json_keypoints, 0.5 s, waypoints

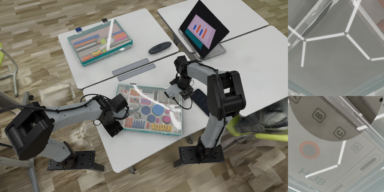R 330 -251 17, 1 -4 -100, 85 52 -1, 84. L 151 127 17, -3 1 -100, -78 -62 1, 85. Camera -95 -18 830, 45 -3 -89, -5 -100 1
{"right": {"points": [329.1, -246.3, 136.8, 286.0, -277.8, 17.4, 374.9, -223.4, 16.5]}, "left": {"points": [154.1, 125.1, 137.3, 109.5, 94.3, 18.0, 192.1, 159.4, 16.7]}}

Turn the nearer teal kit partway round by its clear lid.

{"right": {"points": [241.2, -243.6, 126.3, 181.9, -252.4, 10.1, 280.2, -219.8, 3.8]}, "left": {"points": [205.3, 136.1, 157.0, 163.3, 108.2, 36.3, 258.6, 150.1, 38.4]}}
